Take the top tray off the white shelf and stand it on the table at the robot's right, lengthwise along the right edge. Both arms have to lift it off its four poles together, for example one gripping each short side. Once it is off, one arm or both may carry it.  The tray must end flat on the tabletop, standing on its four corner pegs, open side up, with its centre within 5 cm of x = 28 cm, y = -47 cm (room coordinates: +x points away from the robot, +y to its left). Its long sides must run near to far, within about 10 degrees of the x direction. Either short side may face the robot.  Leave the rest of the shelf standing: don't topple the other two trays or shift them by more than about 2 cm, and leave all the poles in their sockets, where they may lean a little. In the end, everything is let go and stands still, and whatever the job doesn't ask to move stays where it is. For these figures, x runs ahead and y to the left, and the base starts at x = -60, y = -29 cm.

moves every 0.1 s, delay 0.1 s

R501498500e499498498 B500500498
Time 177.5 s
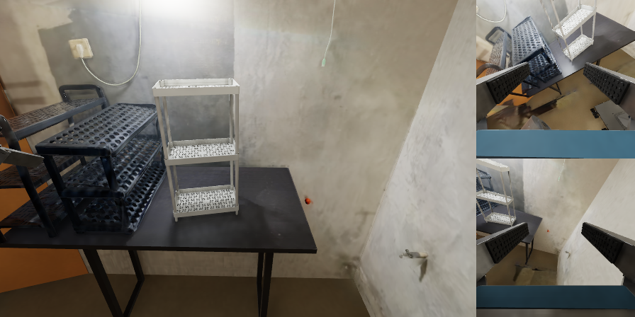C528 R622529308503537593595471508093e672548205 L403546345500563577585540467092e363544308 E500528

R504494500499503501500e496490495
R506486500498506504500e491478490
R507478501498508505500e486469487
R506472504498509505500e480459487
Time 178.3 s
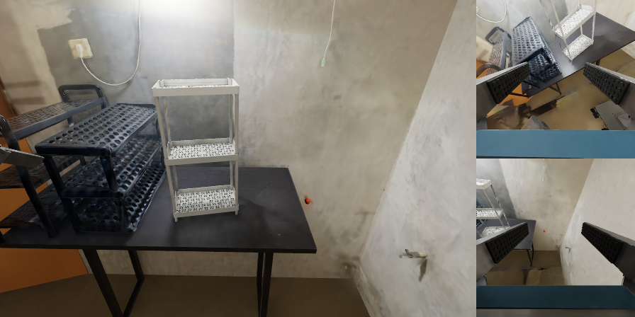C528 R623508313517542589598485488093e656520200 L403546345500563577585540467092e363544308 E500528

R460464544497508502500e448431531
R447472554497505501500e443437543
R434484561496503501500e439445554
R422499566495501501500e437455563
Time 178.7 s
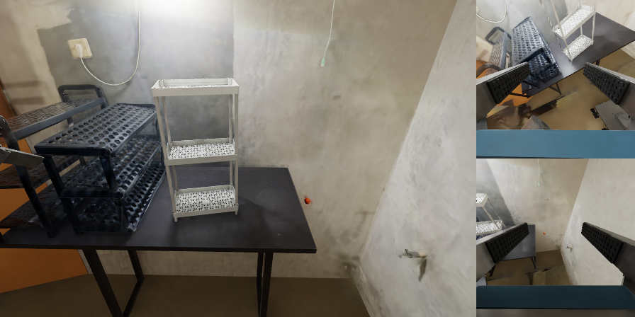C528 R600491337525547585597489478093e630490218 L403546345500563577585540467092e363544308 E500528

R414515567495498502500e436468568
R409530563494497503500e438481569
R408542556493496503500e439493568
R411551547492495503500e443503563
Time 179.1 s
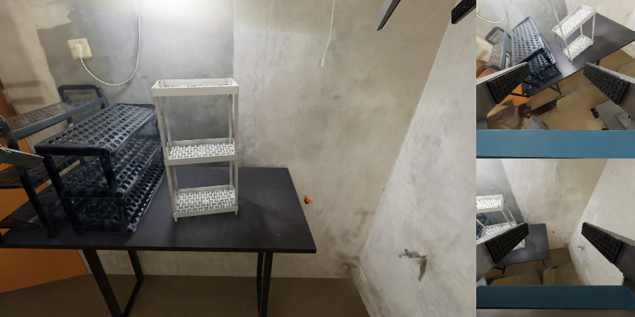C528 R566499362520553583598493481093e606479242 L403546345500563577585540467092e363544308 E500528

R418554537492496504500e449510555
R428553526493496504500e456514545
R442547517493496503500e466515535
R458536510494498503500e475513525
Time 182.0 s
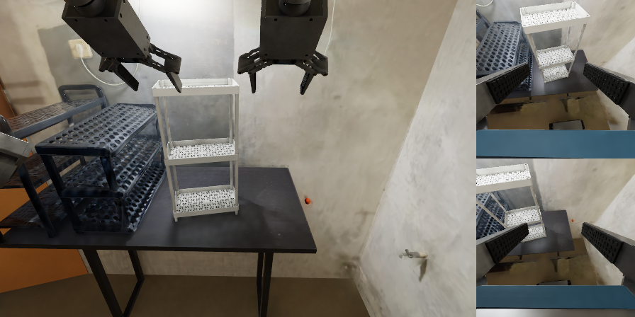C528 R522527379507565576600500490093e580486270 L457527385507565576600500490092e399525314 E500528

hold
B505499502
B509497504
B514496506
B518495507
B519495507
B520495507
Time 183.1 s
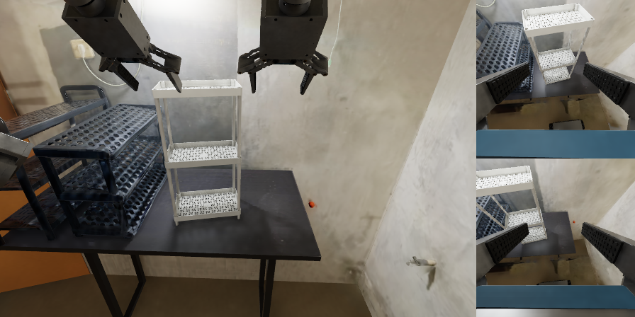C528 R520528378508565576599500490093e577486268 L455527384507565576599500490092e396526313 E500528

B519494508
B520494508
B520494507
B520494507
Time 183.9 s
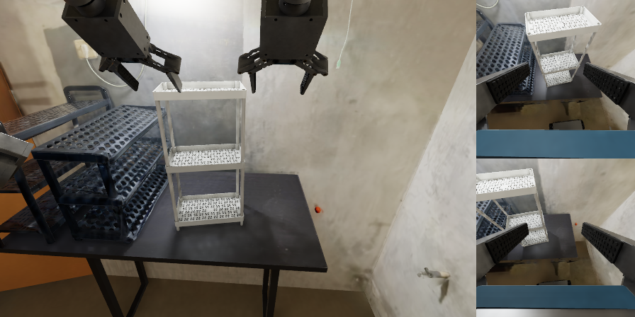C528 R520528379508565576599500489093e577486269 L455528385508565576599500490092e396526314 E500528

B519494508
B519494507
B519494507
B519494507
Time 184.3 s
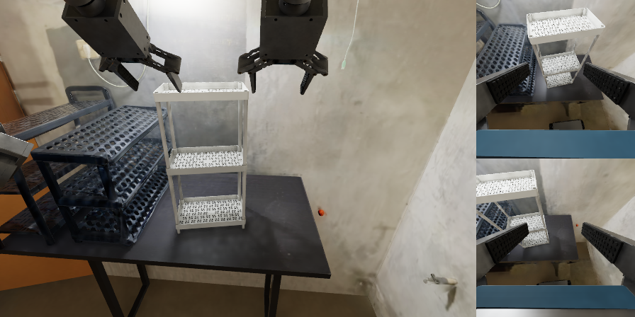C528 R520522379508565576599500490093e578480269 L455521385507565576599500490092e397520314 E500528

B519494507
B519494508
B519494508
B519494507
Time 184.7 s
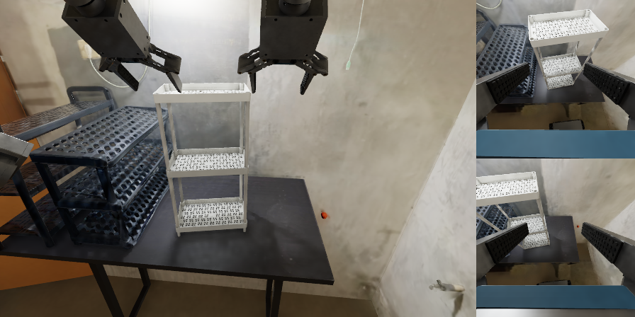C528 R521526380508565576599500489093e578484270 L455526386508565576599500490092e397524315 E500528

B520494507
B520495507
B520495507
B519494508
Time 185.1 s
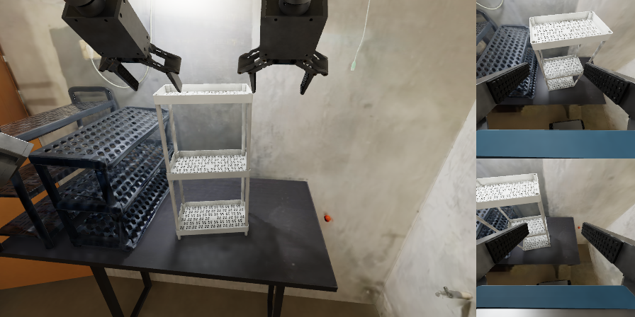C528 R524528384508565576599500489093e582486275 L459528390508565576599500490092e401526320 E500528

B519494508
B519494508
B519494507
B519494507
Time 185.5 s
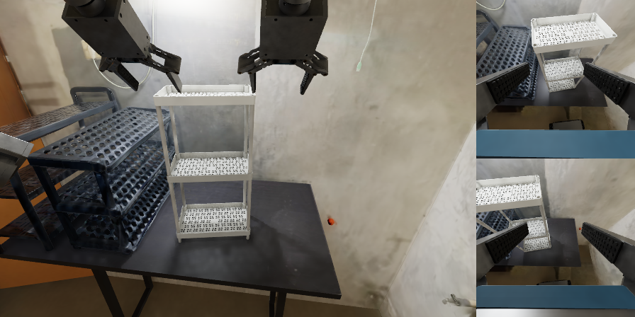C528 R524528378508565576599500490093e582487269 L459528384507565576599500490092e401527314 E500528

B519494507
B519494507
B519494507
B519494508
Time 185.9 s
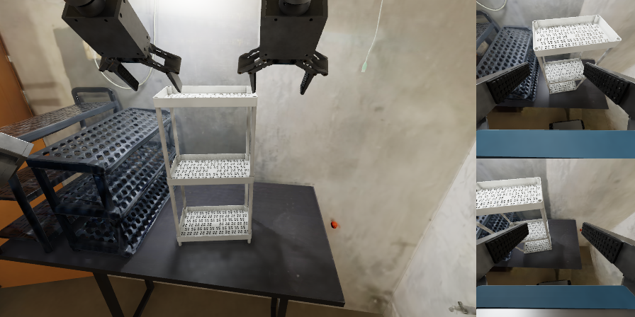C528 R522526381508565576599500490093e579484272 L457526387507565576600500490092e398524316 E500528

B519494508
B519494508
B519495507
B519495507
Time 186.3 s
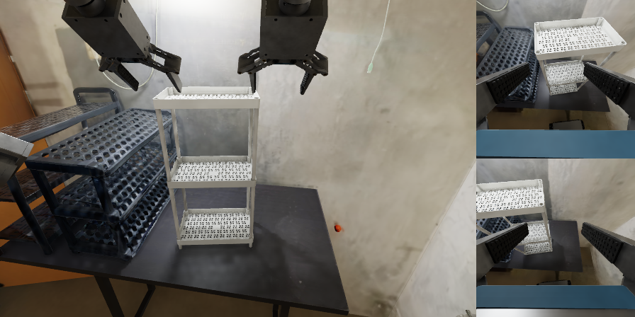C528 R520525380507565576600500490093e578483271 L455525385507565576600500490092e397523314 E500528

B519494507
B519494507
B519494508
B519494508
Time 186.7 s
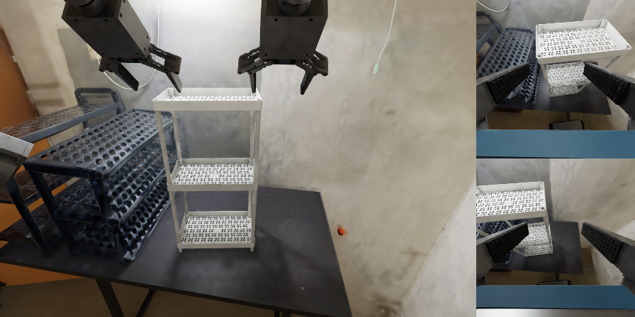C528 R523527378508565576599500489093e580485269 L458527385508565576599500490092e399525314 E500528

B519494507
B519494507
B519494507
B519494507
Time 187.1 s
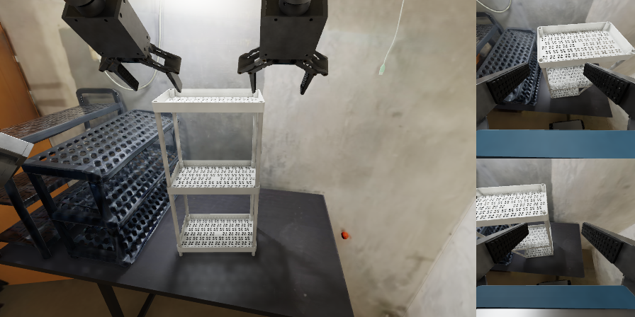C528 R520527378508565576599500489093e577485269 L455527384508565576599500490092e396525314 E500528

B519494508
B519494508
B519494507
B519494507
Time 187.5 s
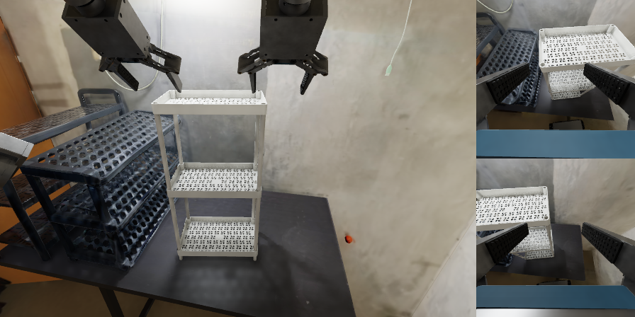C528 R521526383508565576599500489093e578484273 L456526389508565576599500489092e397524319 E500528

B519494507
B519494507
B519494508
B519494508
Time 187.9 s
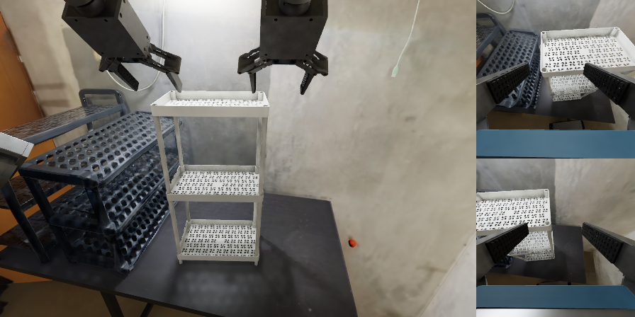C529 R525529374508565576599500489093e582487265 L460529381508565576599500489092e401527310 E500528

B519494508
B519494507
B519494507
B519494507
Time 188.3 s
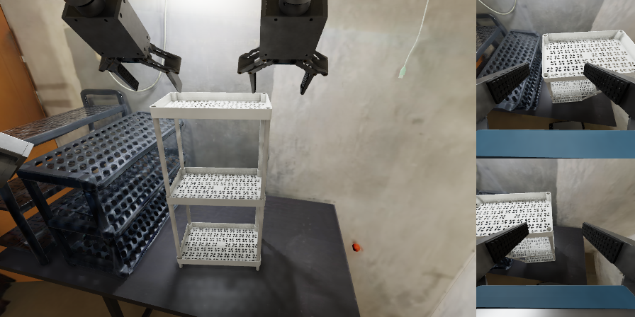C528 R520528378508565576599500489093e576486268 L454528385508565576599500489092e395526315 E500528

B519494507
B519494508
B519494508
B519494507
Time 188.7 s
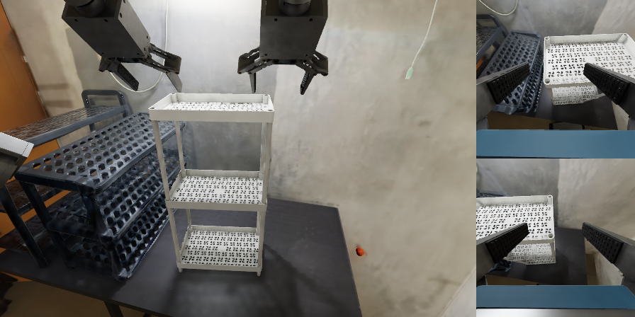C527 R519525381508565576599500490093e576483272 L454524387507565576599500490092e395523317 E500528

B519494507
B519494507
B519494507
B519494508
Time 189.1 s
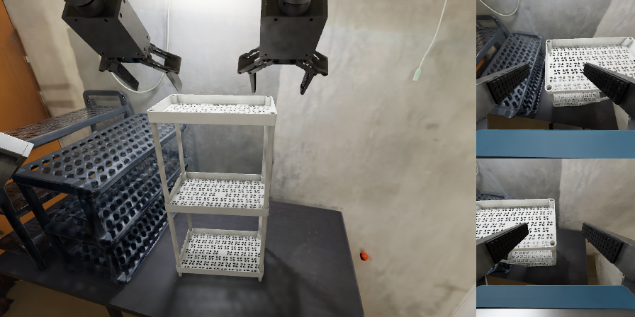C528 R519528380507565576600500490093e578487271 L454528386507565576600500491092e396526315 E500528

B519494508
B519494508
B519494507
B519494507
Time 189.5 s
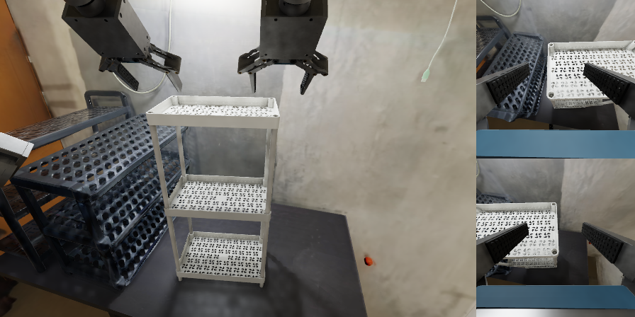C528 R521527379508565576599500489093e578485269 L455527385508565576599500490092e397525314 E500528

B519494507
B519494507
B514496505
B509497503
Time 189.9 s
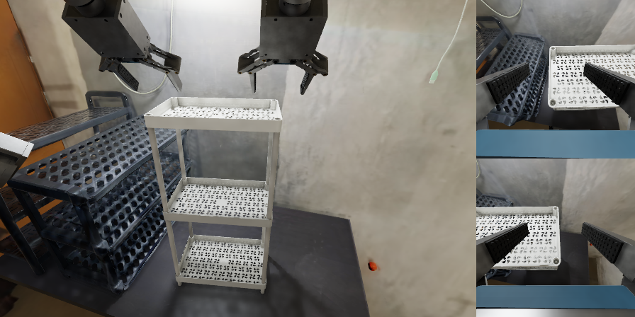C528 R524529380508565576599500489093e581487270 L458529386508565576599500490092e400527315 E500528

B505498502
hold
hold
hold
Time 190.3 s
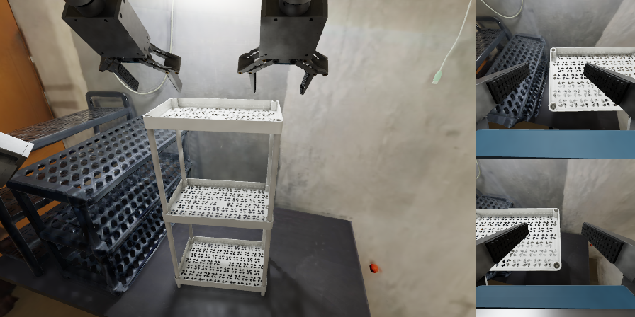C527 R522526379508565576599500489093e579485270 L457526386507565576599500490092e398525315 E500528

hold
R501503502500500500491 L498503503500500500491
R503506504500500500491 L497505505500500499491
R503506504500500500485 L496506505500499499486
R503505504500500500492 L496506505500499500491
R503506504500500500486 L497506505500500500486
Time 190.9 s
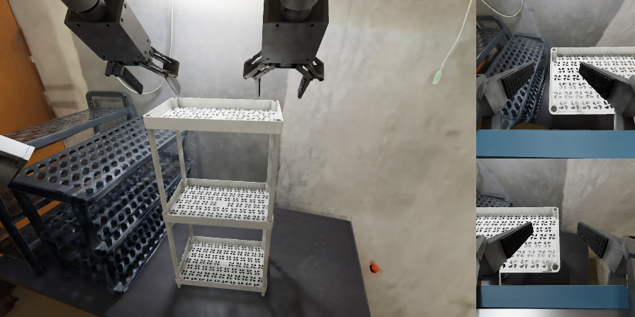C527 R523528381508565575599500490076e581485271 L456528387507565576600500490076e397526316 E500528

R503507504500500500491e506503509 L497506504500500500491
R503507504500500500483e507504510 L497507504500500500484
R502507504500500500489 L497507504500500500488
R501504502500500500493 L498505502500500500493
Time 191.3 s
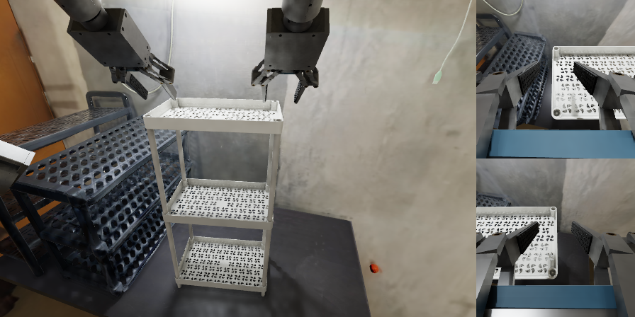C527 R525531383508565576599500489055e583485273 L455531389508564576600500491055e396529316 E500528

R501504501500500500488 L499505501500500500488
R501506502500500500488 L499505502501500500489
R501506501500500500493 L499505502500500500493
R501505501500500500488 L500505501500500500488
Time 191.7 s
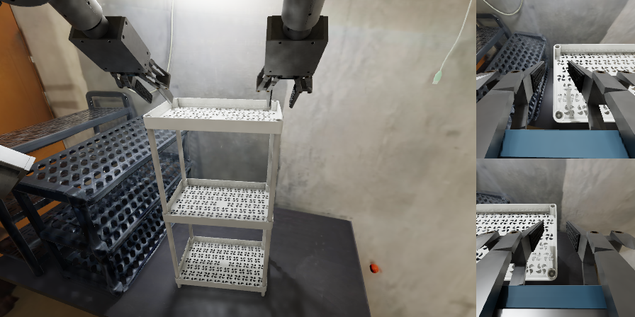C527 R524533383508565575599500489043e583486274 L454532390508564576600500490043e395530317 E500528

R501504501500500500488e504503507 L500505500500500500488
R500504500500500500493e505504508 L500505500500500500493
R500504500 L500504501
R500504500 L500504501
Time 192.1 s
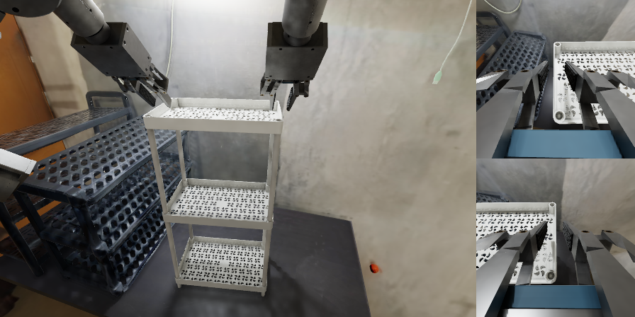C527 R525535383508565576599500489030e585486276 L454534390508564576600500490031e394532317 E500528

R500504500 L500503500
R500503500 L500503500
R500502500 L500503500
R500503500 L500502500
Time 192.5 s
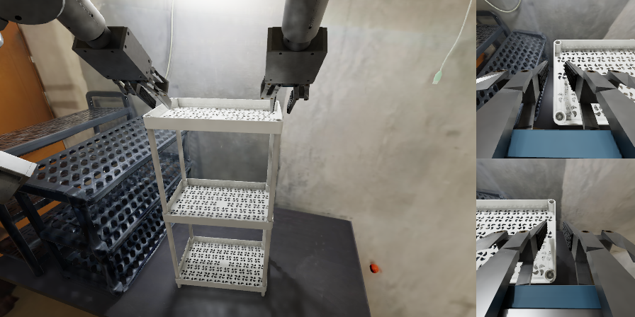C527 R525536383508565575599500489030e585487276 L454536390508564576600500490031e394533318 E500528

R500503501 L500502500
Re503503506 L500502500
R500502500e503503506 L500502500
R500503500 L500503500
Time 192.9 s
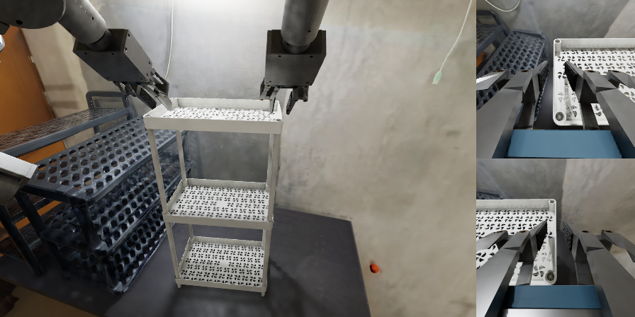C527 R525537384508565576599500489030e586487277 L454536390508564576600500490031e394533318 E500528

R500502500 L500503500
R500502500 L500502500
R500503500 L500502500
R500503500 L500503500
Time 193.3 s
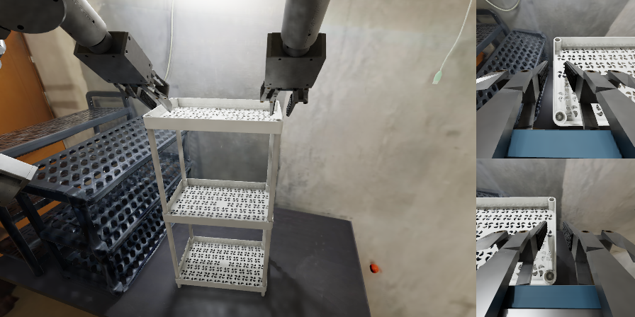C527 R525538383508565575599500489030e586487278 L454537390508564576600500490031e393534318 E500528

R500502500 L500503500
hold
Re503503505
Re503503505
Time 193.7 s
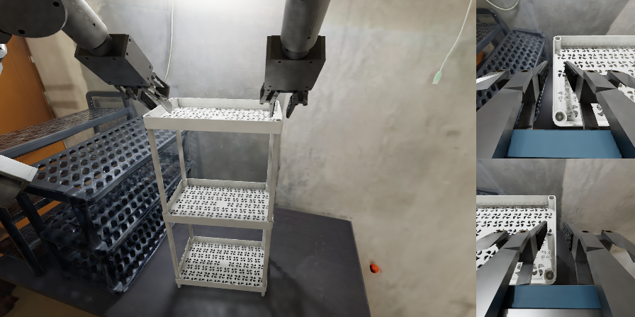C527 R525539383508565576599500489030e586488278 L454538390508564576600500490031e393535318 E500528

hold
hold
hold
hold
R500500500500500500485 L497502500500500500485
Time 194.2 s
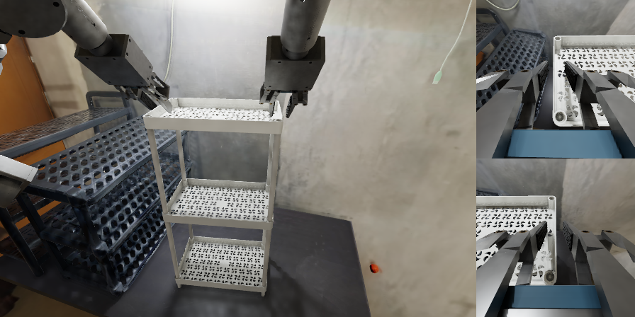C527 R525539383508565576599500490030e587488279 L454538390508564576600500490031e393535318 E500528

R501500500500500500485 L495504501500500500485
R501501500500500500477 L497503501500500500477
R500500500500500500486 L499501500500500500485
hold
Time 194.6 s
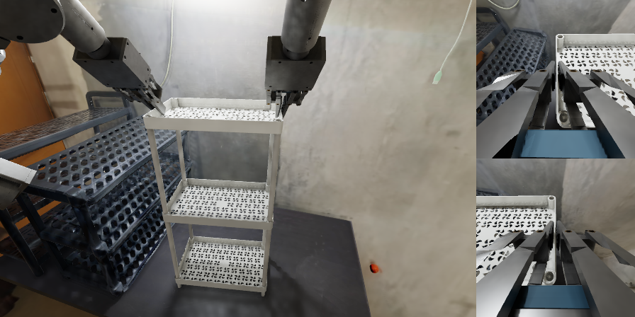C527 R525539383508565576599500490002e587488279 L453539390507564577600500491002e392536318 E500528

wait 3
R500499500 L500498500
R500498500 L500497500
R500494500 L500494500
R500491500 L501492500
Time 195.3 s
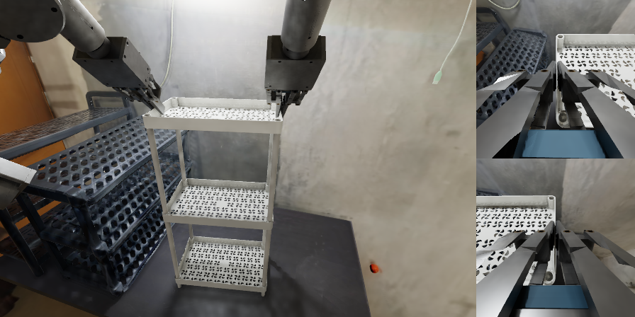C527 R525538383508565575599500489002e587488279 L453538390507564576600500491002e392535318 E500528

R500488500 L500488500
R500486500 L500485500
R500483500 L500482500
R499480500e495502502 L500480500
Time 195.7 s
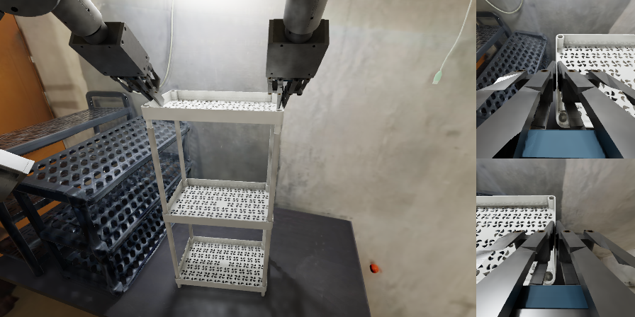C527 R525533383508565575599500489002e586488279 L453533391507564576600500491002e394531317 E500528

R499479500e494503503 L500479499
R500480500 L500479499
R500489500 L500488500
R500498500 L500497500
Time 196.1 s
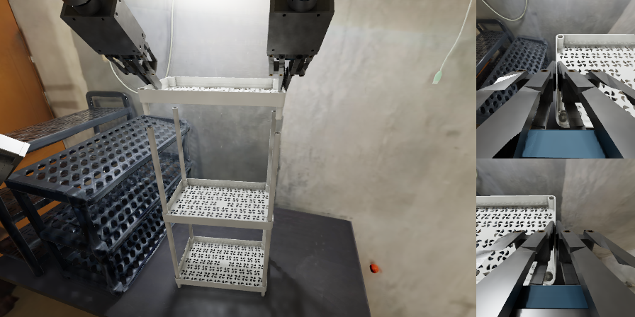C527 R525524383508565575599500489002e583488279 L453524390507564577600500491002e396525315 E500528

hold
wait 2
L500500500500500500515
L501500500500500500515
L500500500500499500512
